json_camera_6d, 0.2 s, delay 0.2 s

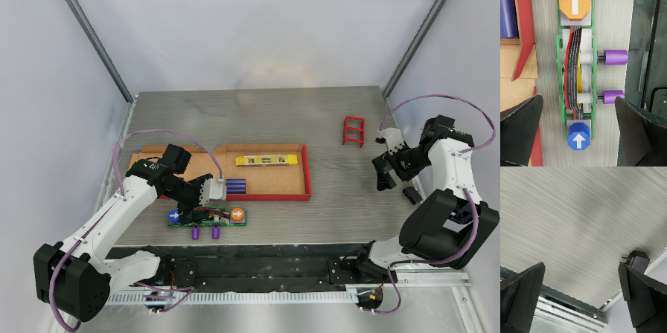R 441 37 808, -18 22 96, 84 -48 27, 80. L -146 126 782, 55 44 71, 0 85 -52, 80. Camera 853, -2 -50 -87
{"right": {"position": [0.441, 0.037, 0.808], "rotation": [-0.515, -0.852, 0.096, 0.837, -0.475, 0.269], "gripper": 0.080}, "left": {"position": [-0.146, 0.126, 0.782], "rotation": [0.837, -0.287, -0.466, 0.002, 0.853, -0.522], "gripper": 0.080}}

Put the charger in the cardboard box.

{"right": {"position": [0.501, 0.044, 0.808], "rotation": [-0.432, -0.891, 0.139, 0.889, -0.394, 0.232], "gripper": 0.086}, "left": {"position": [-0.141, 0.123, 0.783], "rotation": [0.817, -0.308, -0.488, 0.019, 0.860, -0.511], "gripper": 0.080}}
